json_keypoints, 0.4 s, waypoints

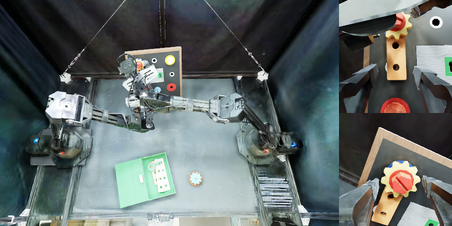R 284 108 286, 94 20 -26, 29 -88 39, 58. L 246 103 222, 99 13 8, 13 -99 -1, 48. Camera -286 -20 962, 44 -1 -90, -1 -100 0
{"right": {"points": [170.4, 83.9, 317.8, 272.4, 142.0, 271.4, 295.1, 73.3, 301.6]}, "left": {"points": [127.1, 87.2, 212.5, 250.2, 69.4, 221.1, 241.1, 136.9, 222.1]}}

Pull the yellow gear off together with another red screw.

{"right": {"points": [174.0, 87.7, 309.9, 275.7, 145.6, 262.2, 298.7, 76.7, 293.2]}, "left": {"points": [126.4, 84.5, 205.0, 248.0, 60.4, 219.0, 242.2, 128.2, 220.3]}}
